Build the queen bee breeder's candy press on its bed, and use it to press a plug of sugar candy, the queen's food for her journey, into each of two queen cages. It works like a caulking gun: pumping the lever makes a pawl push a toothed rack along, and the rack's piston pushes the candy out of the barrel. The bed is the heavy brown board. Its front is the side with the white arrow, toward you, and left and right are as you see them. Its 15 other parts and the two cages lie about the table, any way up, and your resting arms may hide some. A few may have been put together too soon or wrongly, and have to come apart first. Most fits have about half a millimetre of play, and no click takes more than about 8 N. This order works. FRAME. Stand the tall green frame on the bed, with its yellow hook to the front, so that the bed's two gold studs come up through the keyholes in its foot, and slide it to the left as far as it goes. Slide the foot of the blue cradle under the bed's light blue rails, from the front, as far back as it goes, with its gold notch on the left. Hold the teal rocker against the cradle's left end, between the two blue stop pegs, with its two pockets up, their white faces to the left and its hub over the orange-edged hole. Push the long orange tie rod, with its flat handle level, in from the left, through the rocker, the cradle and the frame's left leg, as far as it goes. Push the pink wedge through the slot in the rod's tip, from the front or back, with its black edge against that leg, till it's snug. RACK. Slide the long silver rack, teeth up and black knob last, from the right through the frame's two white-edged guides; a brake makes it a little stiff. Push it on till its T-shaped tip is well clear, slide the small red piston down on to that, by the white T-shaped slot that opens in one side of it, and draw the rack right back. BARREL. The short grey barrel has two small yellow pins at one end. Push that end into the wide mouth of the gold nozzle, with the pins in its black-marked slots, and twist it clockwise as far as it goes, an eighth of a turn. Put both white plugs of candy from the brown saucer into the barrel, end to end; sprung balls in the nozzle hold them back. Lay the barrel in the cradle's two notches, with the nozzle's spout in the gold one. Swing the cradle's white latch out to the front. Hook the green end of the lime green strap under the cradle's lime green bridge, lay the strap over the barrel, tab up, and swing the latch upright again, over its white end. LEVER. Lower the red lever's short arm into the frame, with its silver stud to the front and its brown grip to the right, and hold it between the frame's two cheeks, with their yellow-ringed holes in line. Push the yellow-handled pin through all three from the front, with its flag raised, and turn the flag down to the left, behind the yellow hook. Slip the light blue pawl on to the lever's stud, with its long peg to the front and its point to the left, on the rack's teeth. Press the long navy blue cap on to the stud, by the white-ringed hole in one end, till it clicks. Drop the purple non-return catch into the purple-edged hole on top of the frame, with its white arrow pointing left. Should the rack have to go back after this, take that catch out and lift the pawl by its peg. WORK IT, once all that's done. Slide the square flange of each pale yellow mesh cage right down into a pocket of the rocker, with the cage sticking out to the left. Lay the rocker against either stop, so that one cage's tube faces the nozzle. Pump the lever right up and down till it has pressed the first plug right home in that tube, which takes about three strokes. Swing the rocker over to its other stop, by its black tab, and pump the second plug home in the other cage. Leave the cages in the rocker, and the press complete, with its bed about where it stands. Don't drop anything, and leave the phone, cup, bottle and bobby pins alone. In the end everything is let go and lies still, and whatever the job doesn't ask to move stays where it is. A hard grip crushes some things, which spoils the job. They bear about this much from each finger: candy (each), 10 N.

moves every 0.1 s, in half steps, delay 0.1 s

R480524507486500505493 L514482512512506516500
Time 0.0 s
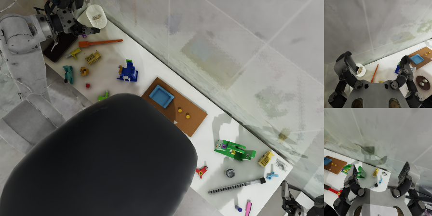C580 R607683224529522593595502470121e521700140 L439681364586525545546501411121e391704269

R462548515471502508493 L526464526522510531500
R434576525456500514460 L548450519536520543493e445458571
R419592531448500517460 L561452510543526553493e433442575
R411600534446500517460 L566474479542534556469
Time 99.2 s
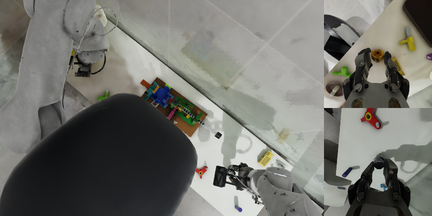C580 R565733225475597506521500598026e573606178 L408738331454588493486500599034e444603318

R467416543506534491490e458448466 L521398492501466487490
R452410559505530494490 L548396481500450483490
R441412569506524498490 L567404474498440480490
R441418572504518499490 L584422469493438480490
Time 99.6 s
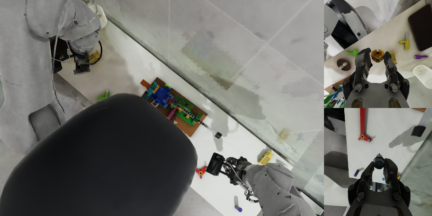C580 R557717234480597513542496590026e565596175 L415719326467592479457505590034e437588309

R439420573502516499490 L593436465491436484490
R439422576501514502490 L600452460486436488490e468480483
R437426577501512502490e455464533 L602462456483436490490e465490496
R437428577500512503490e458470535 L608472452477438492490
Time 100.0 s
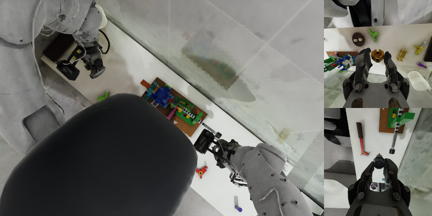C580 R544701249480596517555497583026e554585182 L435707317492591460420518558034e431581303

R431428579502512506490 L609476449474440494490
R432434581500512507490 L607484447469440498490
R432436581499510508490 L608488445466442500490e479522532
R433448578495510514490 L608492445464446501490e480530541
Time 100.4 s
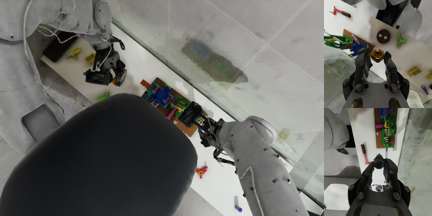C580 R529687265475595519564501577026e545580190 L458702306517581444404528510034e428582305

R432456576493512517490e488504555 L612494444461448501490
R450490553493508517490e516518550 L608498445456450504490
R462516532496506518490 L607500443455452505490
R477534512495504511490 L607500443450456506490e506562553
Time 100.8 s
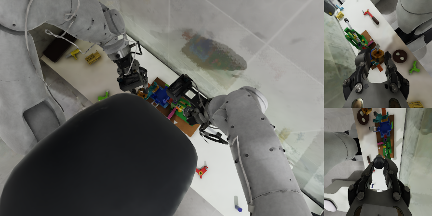C580 R518681278465592517568512572026e541580200 L482700295541563434409522464034e428590313

R485536506 L606500441449460507490e507572554
R491522501 L601498445447464506490
R494508499 L592496446449468507490
Re512506499 L567496459460478506490
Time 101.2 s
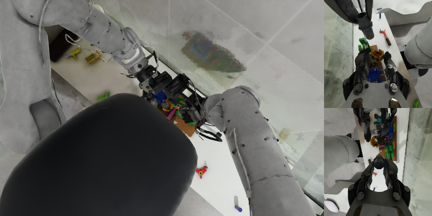C580 R515686279463591516569515571026e543582205 L504699284560539430425498434034e431602322

Re513506498 L545496470471488504490e511542519
L522498486484494502490e499526513
L506500495
hold
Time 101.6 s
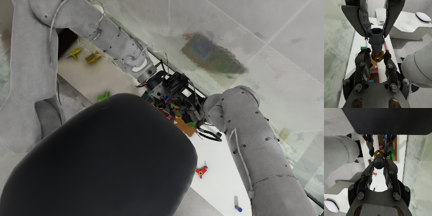C580 R515686279462591516569516571026e544583205 L512698279565529430431485430034e434609325

hold
hold
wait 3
R500504497500498500490
R499510496501496502490
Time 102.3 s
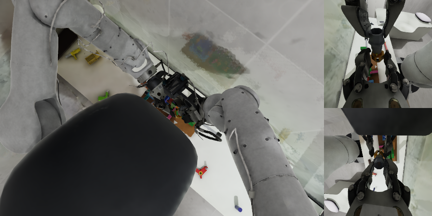C580 R515686279463591516569515571026e544583205 L513698279565528430431484430034e434609325

R494510499
R494508499
R496506501501500504490
R496504501505502506490
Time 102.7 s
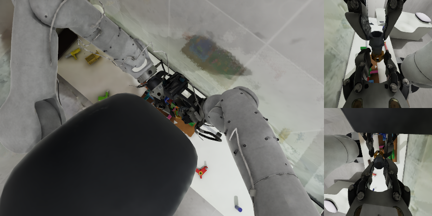C580 R515687279461591516567516572026e546584205 L513698279565529430431484429034e434609325

R498504497507502510490
R502506496508502511490
R502508496511504515490
R502510496511504515490
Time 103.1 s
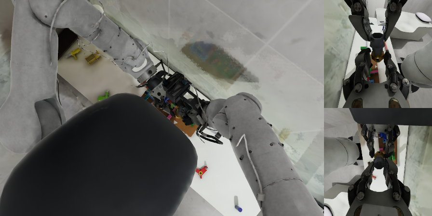C580 R514688279456587522567516573026e550586203 L513698279565529430431484429034e434609325

R499512496508504511490
R499514496505502506490e524516492
R500508497
R499504498
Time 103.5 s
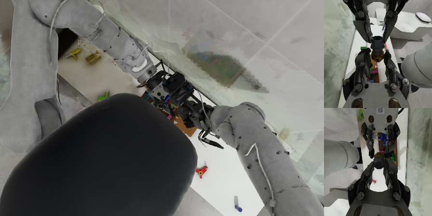C580 R515690278451583527567516573026e555589201 L513698279565529430431484429034e434609325

hold
hold
R500502500493516500490
R500500500488530501490
R502500499487536502490
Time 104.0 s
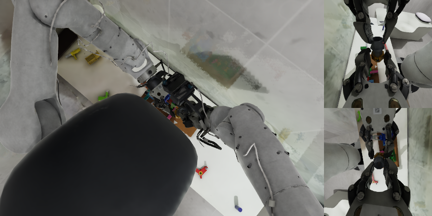C580 R514691279452583528572519566026e555588201 L512698279565529430431484429034e434609325

R502500499486540505490
R502500499486540505490
R502500499485540503490
R502500499485540503490
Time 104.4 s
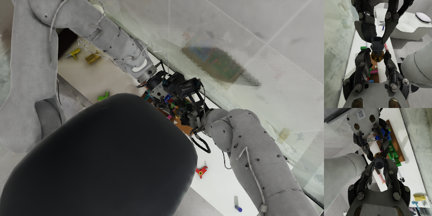C580 R514691279458585532587527540026e551585200 L512698279565529430431484429034e434609325

R502500499487540502490e496496491
R502500499487540502490e499498491
R499500498486540505490
R499500498488534504490
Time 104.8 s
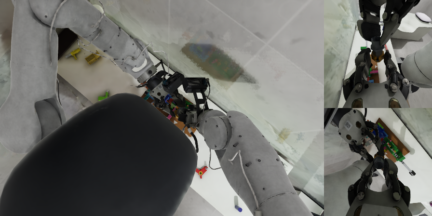C580 R515691279466587535594533509026e549584199 L513698279565529430431484429034e434609325

R499500498491526501490
R500500500496514501490
hold
hold
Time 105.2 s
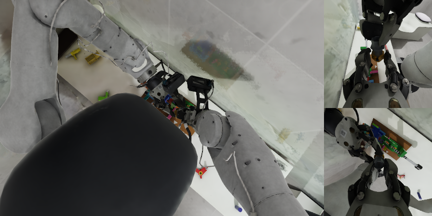C580 R515691278471589535594534493026e548583199 L512698279565529430431484430034e434609325

hold
R500498500500500500514
R500498500500500500508
R500500500500500500506
hold
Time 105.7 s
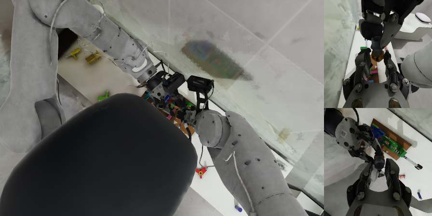C580 R515691279471589535594534493035e548583198 L513698279565528430431484430034e434609325

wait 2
R505484494
R511468487
R515460487
R515462487
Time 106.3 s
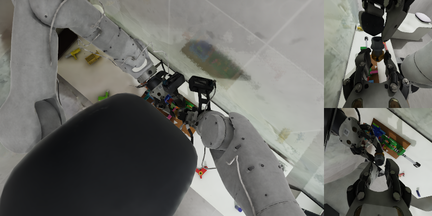C580 R516687277471589535594534493035e547582195 L513698279565528430431484430034e434609325

R509476491
R503492498
hold
hold
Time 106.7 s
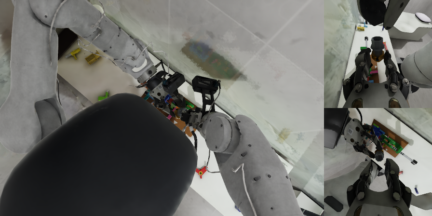C580 R517683276471589535594534493035e547581191 L513698279565528430431484430034e433609325

hold
L475504520508498504490
L451508538513498508490
L424508559517498510490
L408508571521498512490
R470512499493500517500 L401508578521496512490e396472489
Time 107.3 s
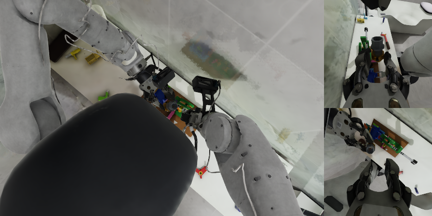C580 R517683276471589535594534493035e548582192 L501700287563540433432487428034e425604324

R441524500486500532500 L401508578521496512490e392480487
R410538508487482534500 L406506578521494512490
R389548513495462531500 L406506578521496512490
R383556515505446524500 L403508577521496512490e425484470
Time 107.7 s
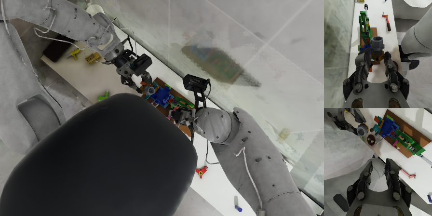C580 R504688277451583526586552498035e552587201 L480703303559556442434492426034e408599320

R385558518513438515500e507570616 L402508580521496512490e425490470
R388556522523436508495e491570610 L410506574521496512490
R389554523529434506495 L418504571520496510490
R398556522531434502495 L437502553515498507490e467494482
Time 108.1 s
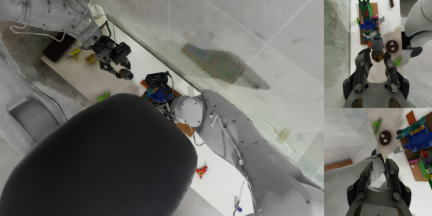C580 R481699281436576509572556541032e551599223 L460705318553570452435497424034e397596315

R404556524533436498500 L454502538511498505490e473500487
R411558524535438494500 L480500517
R416558524537440490500 L496500505
R424564525537440483500e443562558
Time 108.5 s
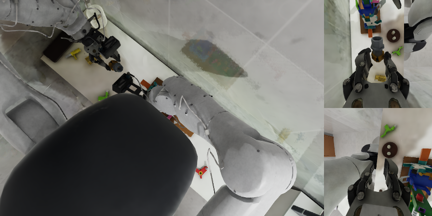C580 R464712285437577498544538581028e540610240 L452706325551574457436500423034e393595313

R431566525535442477500e444568552
R450574523528458467500
R468582521526472457500
R496568515521486460500e465552523
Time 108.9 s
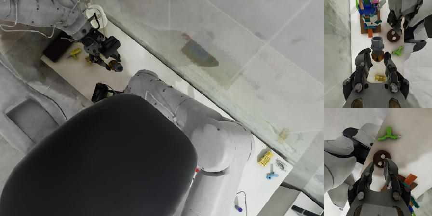C580 R454727290457590498516510598028e528621250 L452706325551574457436500423034e393595313

R506546505513496473500e501554514
R503522500506500488500
R493504500
R494498502
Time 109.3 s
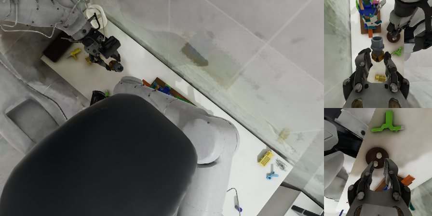C580 R455736292474596504513500599028e524628253 L452706325552574457436500423034e393595313

R496498501
R497498502
R497498502
R497498502
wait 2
R496512501
R491524501499502498500
